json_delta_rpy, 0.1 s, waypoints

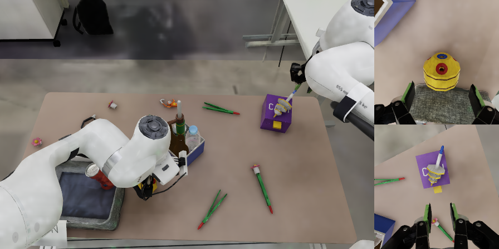R 556 -388 287, 19 -4 -98, -36 -93 -3, 35. L 337 119 91, -1 16 -99, -100 -4 0, 88. Camera 28 -5 952, 51 -2 -86, -2 -100 0

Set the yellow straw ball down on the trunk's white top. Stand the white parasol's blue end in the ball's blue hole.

{"right": {"position": {"x": 33.7, "y": -4.3, "z": -37.8}, "rotation": {"roll": -0.9, "pitch": -0.6, "yaw": -6.4}}, "left": {"position": {"x": 0.4, "y": -0.2, "z": -0.6}, "rotation": {"roll": 0.0, "pitch": -0.2, "yaw": 0.5}}}
